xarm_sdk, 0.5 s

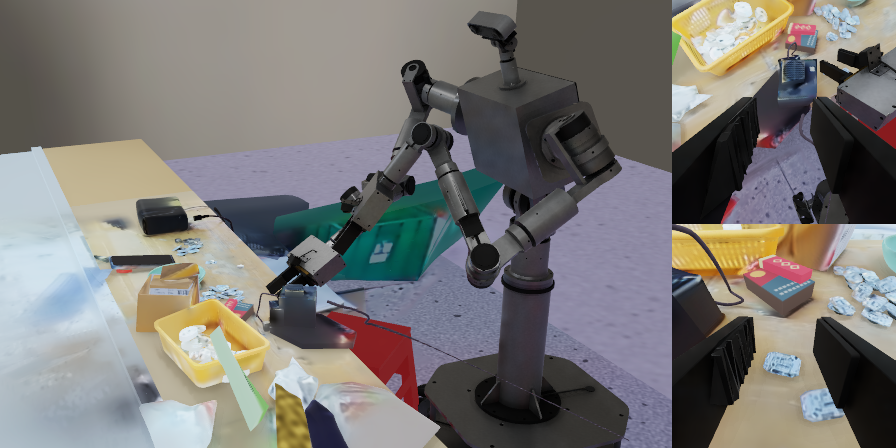R 596 39 40, 85 14 -50, 16 -99 -1, 44. L 497 213 217, 51 -24 -82, -42 -91 0, 38. Camera 1035 1682 831, -32 -88 -34, -94 34 0
right.set_servo_cartesian([596.5, 38.7, 39.6, -179.4, -59.8, 8.7])
right.set_gripper_position(516)
left.set_servo_cartesian([497.0, 213.4, 217.5, -179.9, -34.5, -24.7])
left.set_gripper_position(445)

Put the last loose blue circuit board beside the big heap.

right.set_servo_cartesian([598.0, 38.0, 19.5, -180.4, -60.2, 10.1])
right.set_gripper_position(508)
left.set_servo_cartesian([497.0, 211.1, 218.2, -180.0, -34.6, -24.9])
left.set_gripper_position(439)
